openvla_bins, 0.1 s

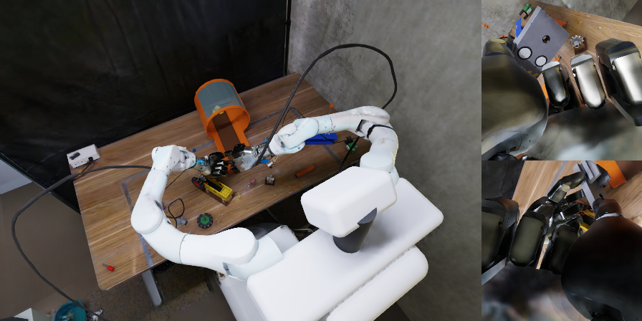R -3 3 1175, -14 14 98, 94 -30 18, 30, tips 35 -138 243, 37 -177 243, 32 -137 143, 51 -142 133, 63 -143 118. L -23 -11 1250, 98 -17 9, 3 60 80, 46, tips -45 139 236, -46 195 237, -17 148 143, 1 156 132, 19 160 122. Camera 1249, 0 -55 -83

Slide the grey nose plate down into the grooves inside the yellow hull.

127 129 133 128 128 128 83 128 128 128 128 128 128 128 128 128 128 128 128 128 128 128 128 128 128 128 128 128 0 128 128 128 128 128 128 128 128 128 128 128 128 128 128 128
